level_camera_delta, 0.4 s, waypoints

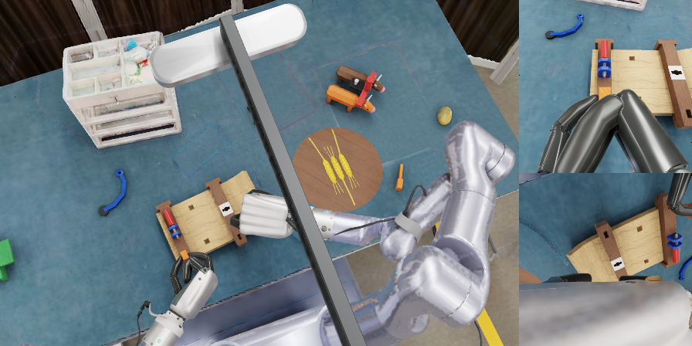R -19 1111 323, -26 95 16, -96 -25 -9, 33, tips -14 96 115, -32 119 142, -31 74 86, -43 74 67, -58 71 57. L -155 1150 249, -33 61 72, 90 -3 44, 10, tips 17 99 110, 43 105 137, 34 77 77, 47 83 63, 62 81 51. Camera 1262, 0 94 35, 100 0 0

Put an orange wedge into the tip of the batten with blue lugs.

R500500500500500500499t500500501i500500500m500500500 L501505500500500500490t500500500
